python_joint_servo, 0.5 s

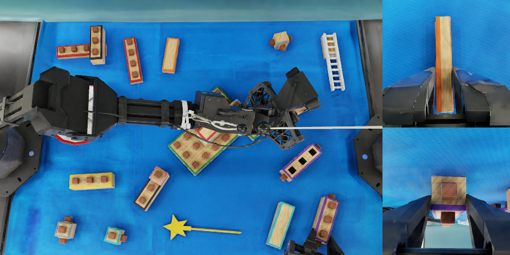R joints 51 28 17 -12 89 -13, -181 -264 29, 66 -25 -71, 35 94 -1, 31. L joints 3 52 -30 35 30 -48, 102 -218 38, 33 -64 -69, -89 -45 0, 15. Camera -174 -5 791, 30 2 -95, 2 -100 -2
right.servo_j([0.897, 0.482, 0.288, -0.203, 1.551, -0.233])
right.gripper.move(0.031)
left.servo_j([0.059, 0.899, -0.529, 0.608, 0.520, -0.843])
left.gripper.move(0.015)

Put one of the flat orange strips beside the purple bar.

right.servo_j([0.895, 0.477, 0.285, -0.201, 1.562, -0.240])
right.gripper.move(0.000)
left.servo_j([0.060, 0.911, -0.537, 0.598, 0.528, -0.827])
left.gripper.move(0.000)
